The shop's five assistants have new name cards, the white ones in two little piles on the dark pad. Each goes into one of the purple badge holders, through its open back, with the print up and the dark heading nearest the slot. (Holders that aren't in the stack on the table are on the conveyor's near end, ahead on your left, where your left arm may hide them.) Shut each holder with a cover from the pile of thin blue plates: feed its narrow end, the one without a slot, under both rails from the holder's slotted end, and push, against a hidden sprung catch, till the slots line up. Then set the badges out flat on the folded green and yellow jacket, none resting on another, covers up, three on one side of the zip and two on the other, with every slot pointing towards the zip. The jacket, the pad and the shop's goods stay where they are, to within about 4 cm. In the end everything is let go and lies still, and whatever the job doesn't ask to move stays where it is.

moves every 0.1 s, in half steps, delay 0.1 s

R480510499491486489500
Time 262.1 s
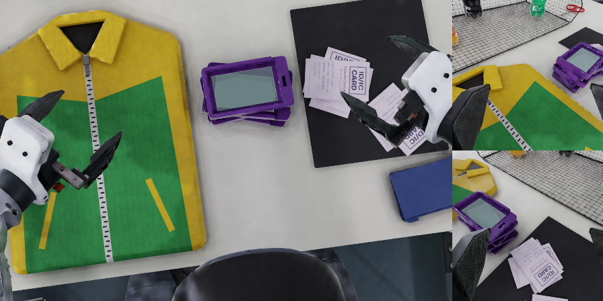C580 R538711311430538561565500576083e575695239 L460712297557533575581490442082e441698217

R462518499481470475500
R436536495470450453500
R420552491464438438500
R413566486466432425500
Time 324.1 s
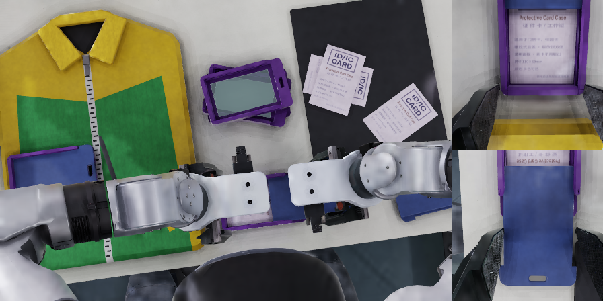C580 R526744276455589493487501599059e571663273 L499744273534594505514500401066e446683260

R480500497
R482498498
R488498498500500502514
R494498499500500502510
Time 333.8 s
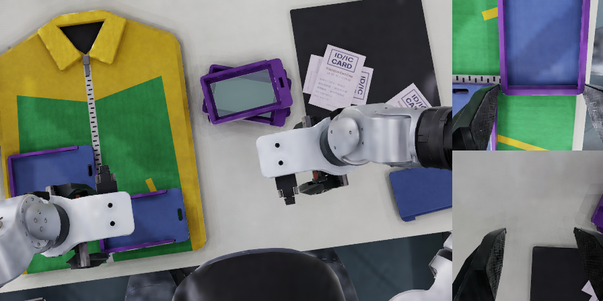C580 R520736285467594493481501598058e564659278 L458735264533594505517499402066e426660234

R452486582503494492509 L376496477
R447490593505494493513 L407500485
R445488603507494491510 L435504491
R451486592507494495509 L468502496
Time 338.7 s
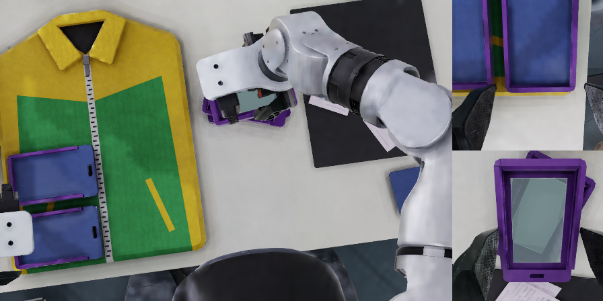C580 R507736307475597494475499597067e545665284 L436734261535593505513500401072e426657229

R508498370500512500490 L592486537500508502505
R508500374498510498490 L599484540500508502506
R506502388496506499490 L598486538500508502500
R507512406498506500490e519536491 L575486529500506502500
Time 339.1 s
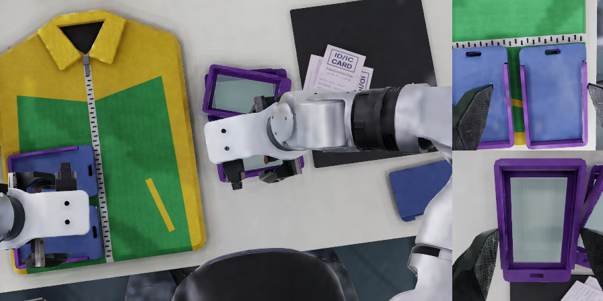C580 R509737287475597497482499598067e553663283 L453732267535594503508500400078e426658232

R508520414498508500490e518548488 L556490522
R502526446 L529492512
R497526477 L515494508
R495522493 L505494507
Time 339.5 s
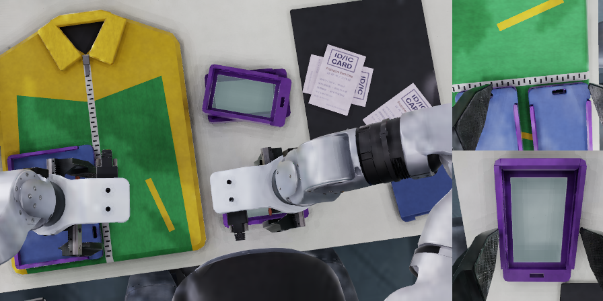C580 R511741274476597497486500599066e556670281 L461731269534594501506499400079e426660237

R498518500 L505494509
R498508498 L507492507
R497502495 L505492507
R501502496 L505496505
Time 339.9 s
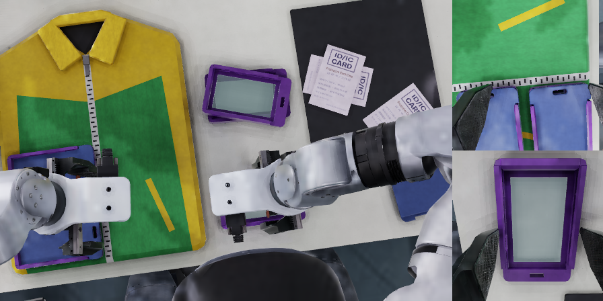C580 R510744274475597497487499599066e555672281 L461731270534594501506499400079e426660237

R501502496 L501498504
R501502494
R501502494
R501502494
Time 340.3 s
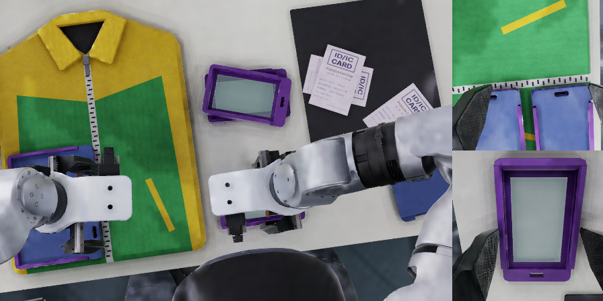C580 R510744274475597497487499599066e555672281 L462730270535594502506500400079e426660237

R501502496
R501500496
R501500496
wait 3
R500500498500500500514
R502500498500500500514
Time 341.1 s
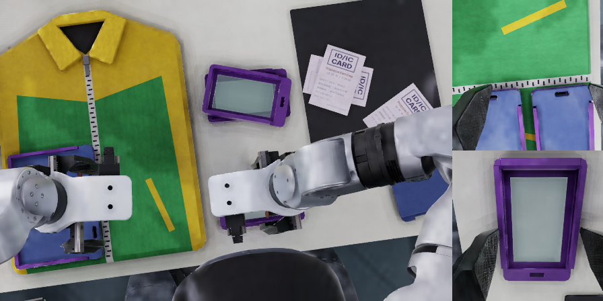C580 R510744274475597497486499599068e555672281 L462730270535594502506500400079e426660237

R500500500500500500510
R495496503
R497498506
R497498506
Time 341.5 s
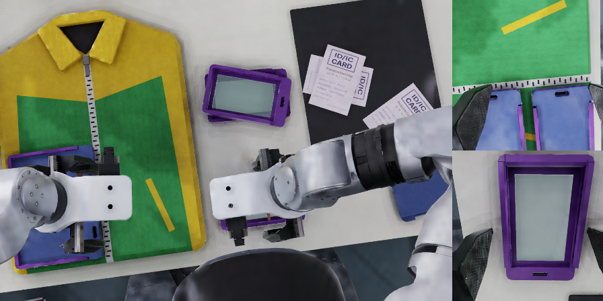C580 R511744273476597496486500599079e555672281 L462730270535594502506500400079e426660237

R497498506
R497484506
R497470504
R512470516501486496500
R524478532501472492500
R537484552504458486500
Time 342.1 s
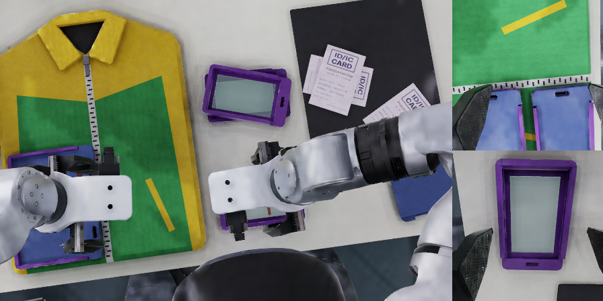C580 R511740276477597496482499598079e555668282 L462730270535594502506500400079e426660237

R546490563504450484500
R549494567506448483495
R549498567506448483495
R558502579511440481494
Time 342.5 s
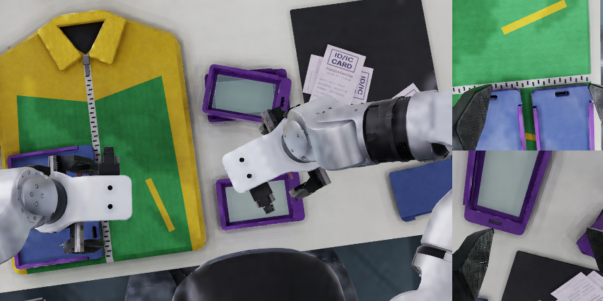C580 R517737286486599493454499589076e555661282 L462730270535594502506500400079e426660237

R566502594515430480500
R568502594517430480500
R564502588517434482500
R554502574514444486500
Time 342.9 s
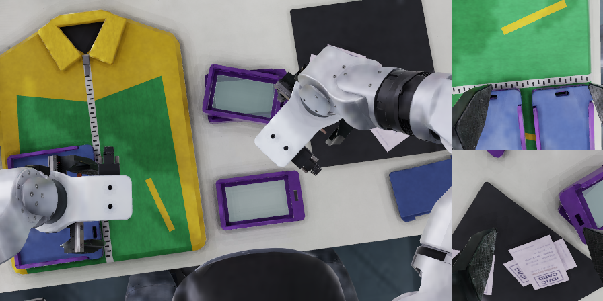C580 R527737301497600498423499564072e554659283 L462730270535594502506500400079e426660237

R549504567514450488500
R545508555512460490500e498522502
R541510550511464491500e496524501
R525502536509480495500
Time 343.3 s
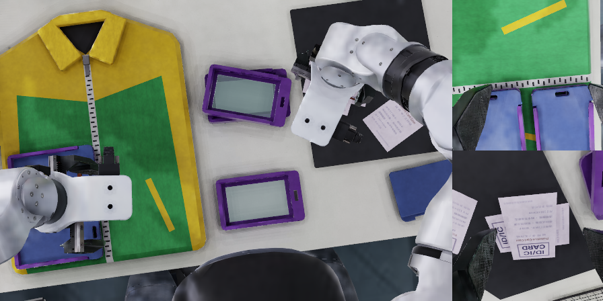C580 R534739311502600505408500538072e553661283 L462730270535594502506500400079e426660237

R515496522506490497500
R509498509
R507498509
R509498509
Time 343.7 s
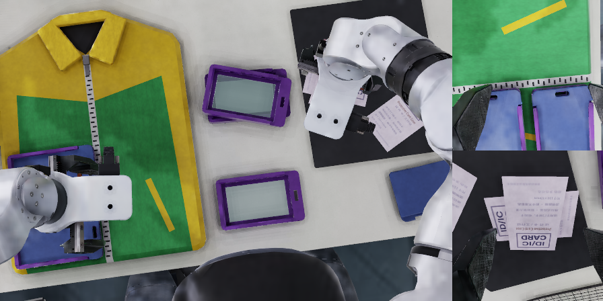C580 R535739314503600507405500531072e553663283 L462730270535594502506500400079e426660237

R507498507
R505498505
R504500503
hold
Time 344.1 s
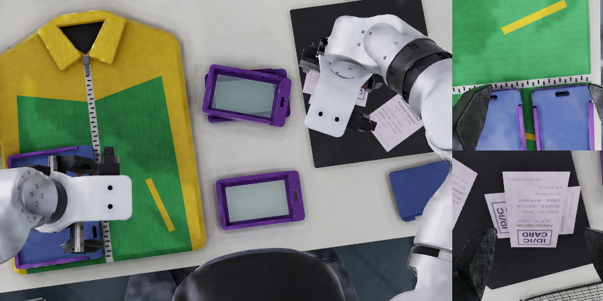C580 R536739315503600508405500531072e553663283 L462730270535594502506500400079e426660237

R504500503
hold
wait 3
R500510498
R502518498
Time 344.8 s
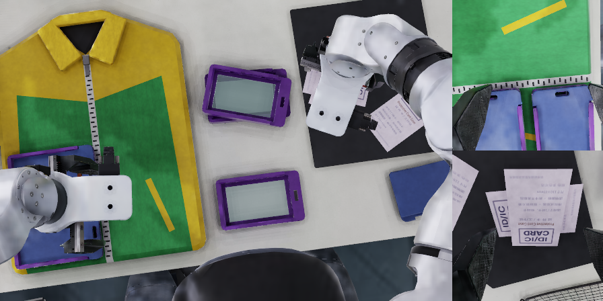C580 R536739315503600508405501532072e553663283 L462730270535594502506500400079e426660237

R502522498
R502520500
R500516500
R500516500
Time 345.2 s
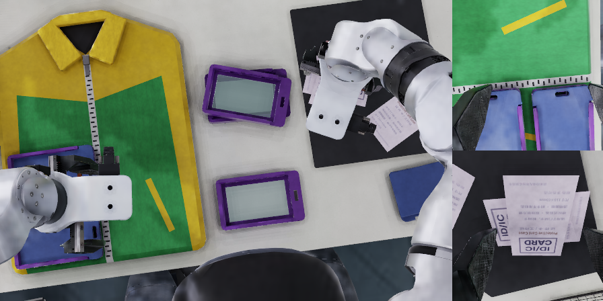C580 R536743315503600508405501532072e552665283 L462730270535594502506500400079e426660237

R500516500
R502516500
R502510500500500502469
R502508500500500502469
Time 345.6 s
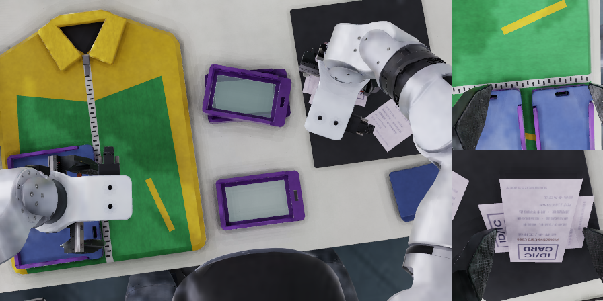C580 R536745315503600508405500531066e551667283 L462730270535594502506500400079e426660237

R503508494498500500482
R501508492496500499489
R501508492498500500489
R501508492498500500489
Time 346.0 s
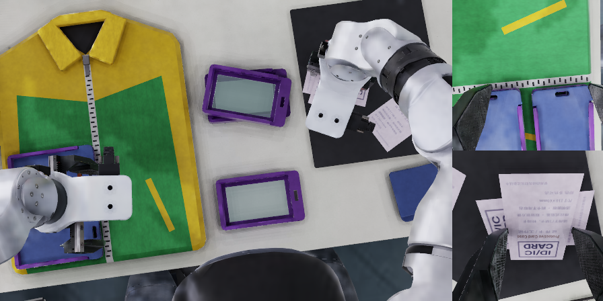C580 R536745316502600509405500531053e551667283 L462730270535594502506500400079e426660237

R501508492
R501508492
R501508492
R501508492
R501508492
R501508492
R501508492
R501508492
R501496492
R501484492
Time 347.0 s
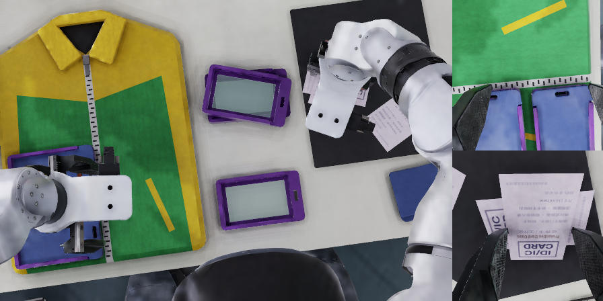C580 R536745316502600509405500532053e551667283 L462730270535594502506500400079e426660237

R491472481496508499490
R484462473498520500490
R464468451500538502490
R451474433500550502490
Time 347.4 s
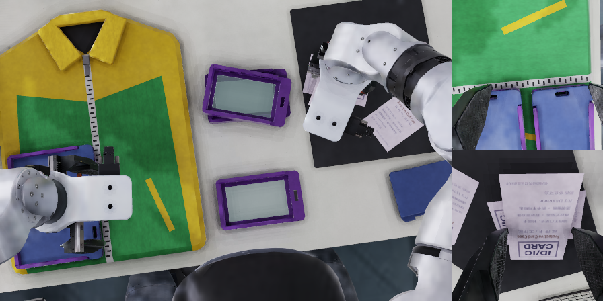C580 R536740313504600508408501538053e554663283 L462730270535594502506500400079e426660237

R438486413500564502490
R435490402500574500490
R434494396500580498490
R436496392498582498490
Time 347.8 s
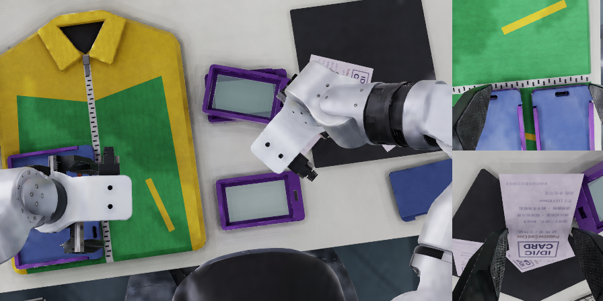C580 R525738298506600507429499570053e553662283 L462730270535594502506500400079e426660237

R447498406500576498490e452584497
R455498421500568498490e454598483
R455502435504562501490
R454508437504562501490
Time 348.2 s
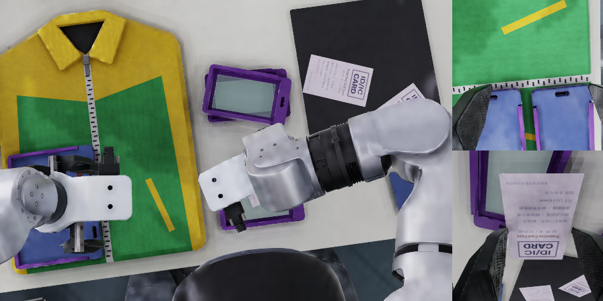C580 R514740281509600504466499594053e544675282 L462730270535594502506500400079e426660237

R477510446494540497490
R485510460490522499490
R492504485496506501490e492490503
R495500491e495486505
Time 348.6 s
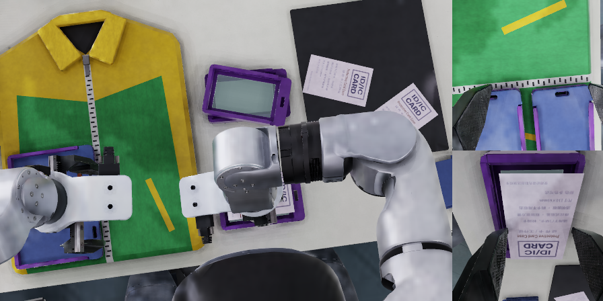C580 R510742275512599503487498599053e537680280 L462730270535594502506500400079e426660237

R495500489
R498500488
R495500489
R495498489
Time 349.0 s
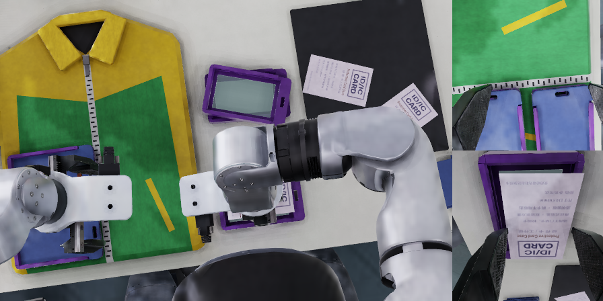C580 R510742275511599503488498599053e537678281 L462730270535594502506500400079e426660237

R497500494
R497500494
hold
hold
